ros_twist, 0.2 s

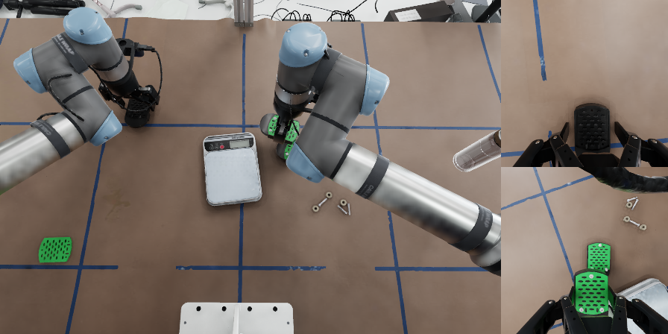R 552 -117 80, 0 0 -100, -95 32 0, 65. L 652 302 14, 0 0 -100, -10 -100 0, 87. Camera 192 -21 786, 33 -1 -94, 0 -100 1

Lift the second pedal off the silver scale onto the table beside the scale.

right_twist: {linear: {x: 0.087, y: -0.095, z: -0.103}, angular: {x: 0.00, y: 0.00, z: -0.06}}
right_gripper: {position: 0.050}
left_twist: {linear: {x: 0.000, y: 0.000, z: 0.000}, angular: {x: 0.00, y: 0.00, z: 0.00}}
left_gripper: {position: 0.087}
